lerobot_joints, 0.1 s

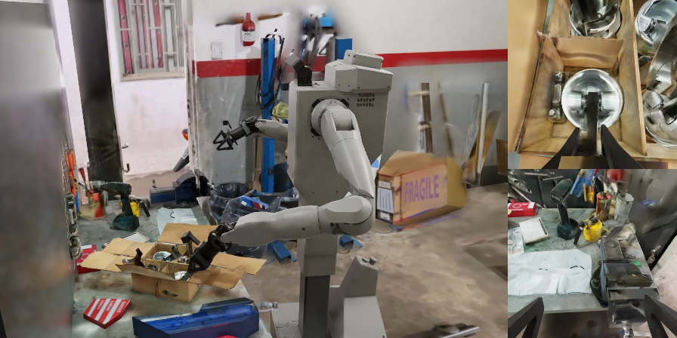R joints 26 -44 -16 142 -59 -47 -23, 452 -307 337, 89 13 -44, 17 -98 4, 89. L joints 0 64 -18 -98 57 36 5, 577 435 104, 62 -22 -75, -32 -95 0, 18. Torso joints -193. Base. Head 0 42. Camera 505 1837 989, -10 -93 -34, -99 11 0
{"right_j1.pos": 26.2, "right_j2.pos": -44.4, "right_j3.pos": -16.4, "right_j4.pos": 142.5, "right_j5.pos": -59.1, "right_j6.pos": -46.7, "right_j7.pos": -23.0, "right_grip.pos": 99, "left_j1.pos": -0.5, "left_j2.pos": 64.0, "left_j3.pos": -18.0, "left_j4.pos": -97.9, "left_j5.pos": 57.5, "left_j6.pos": 35.9, "left_j7.pos": 4.5, "left_grip.pos": 21, "t1.pos": -193.3, "forward.pos": 0.0, "left.pos": 0.0, "turn_left.pos": 0.0, "pan.pos": 0.0, "tilt.pos": 42.1}

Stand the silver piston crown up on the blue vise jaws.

{"right_j1.pos": 29.2, "right_j2.pos": -50.5, "right_j3.pos": -15.2, "right_j4.pos": 142.0, "right_j5.pos": -54.8, "right_j6.pos": -38.6, "right_j7.pos": -20.0, "right_grip.pos": 100, "left_j1.pos": -1.3, "left_j2.pos": 65.4, "left_j3.pos": -16.6, "left_j4.pos": -99.5, "left_j5.pos": 59.4, "left_j6.pos": 38.5, "left_j7.pos": 3.6, "left_grip.pos": 1, "t1.pos": -193.3, "forward.pos": -0.2, "left.pos": 0.2, "turn_left.pos": 0.0, "pan.pos": 0.0, "tilt.pos": 42.1}
